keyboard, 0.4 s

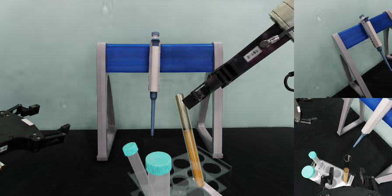R 88 83 298, -58 71 40, 56 0 83, 58. L -186 141 324, 33 7 94, 86 38 -33, 69. Camera 275, 0 29 96, 100 0 0

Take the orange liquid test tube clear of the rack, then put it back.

R> a11 f14 w10 x15
